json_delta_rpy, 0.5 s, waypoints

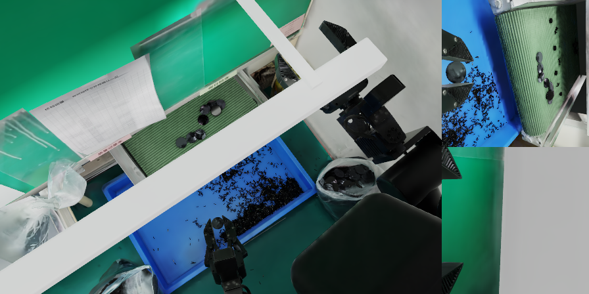R 438 -223 609, 99 6 14, 5 -100 5, 103. L 269 66 192, 79 -31 -54, -34 -94 3, 30. Camera 172 120 1214, 25 -17 -95, -56 -83 0

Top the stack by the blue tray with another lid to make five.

{"right": {"rotation": {"roll": 0.0, "pitch": 0.1, "yaw": 0.0}}, "left": {"position": {"x": -125.6, "y": 39.8, "z": -77.1}, "rotation": {"roll": 1.7, "pitch": -1.0, "yaw": -0.8}, "grip": 0.24}}
